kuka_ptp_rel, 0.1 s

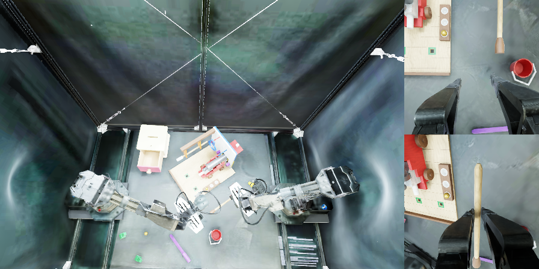R joints 11 -14 35 -21 61 166, 3 -159 150, 28 20 -94, -76 -55 -34, 8. L joints -20 11 3 30 62 -71, -63 9 185, 33 -40 -86, -77 -64 1, 37. Camera -209 9 1248, 44 -1 -90, 2 -100 2

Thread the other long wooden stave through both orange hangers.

R: GRIP(0.0)
L: PTP_REL {A1 -0.27, A2 0.84, A3 -0.74, A4 0.62, A5 -0.21, A6 -0.02}
L: GRIP(38.0)
